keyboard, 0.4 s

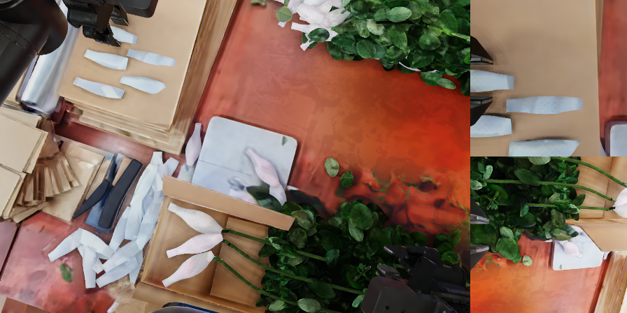R 230 789 6, -26 87 42, 30 -34 89, 24. L -214 886 412, 17 98 -4, -27 1 -96, 35. Camera 1002, 0 98 20, 100 0 0

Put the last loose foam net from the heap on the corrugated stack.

R> x1 L> a6 r20
